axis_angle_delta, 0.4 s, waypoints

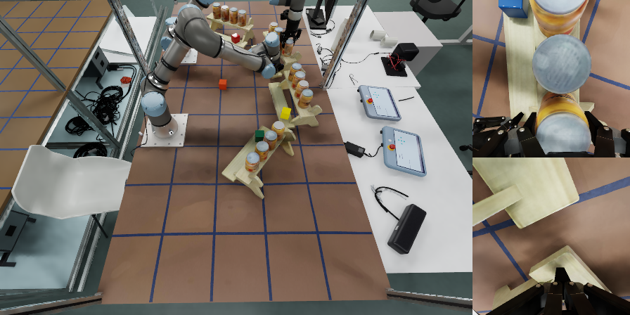R 689 76 60, 22 31 -93, -93 35 -10, 0. L 762 168 191, -1 0 -100, 94 34 -1, 65. Camera 428 -1130 1005, -1 49 -87, 100 0 -1

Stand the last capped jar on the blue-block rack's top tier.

right position: -0.1 0.0 -0.3; rotation: -0.46 0.89 -0.01 0.3; gripper: 0.0
left position: 0.0 0.0 -0.5; gripper: 2.5
